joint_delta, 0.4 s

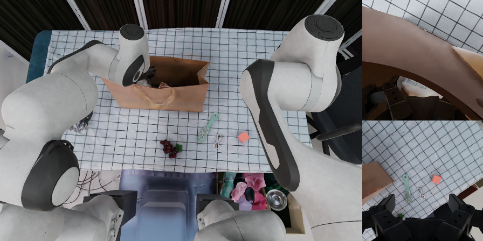R joints 19 -24 -25 -133 -11 110 -10, 429 -326 360, 0 0 -100, -59 -81 0, 85. L joints -10 16 -6 -120 7 131 -92, 537 109 153, -6 9 -99, 44 -89 -11, 63. Camera 153 -82 1026, 26 1 -97, 4 -100 0

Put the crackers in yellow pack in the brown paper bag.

R500500500500500500500499 L500510501501501509500522
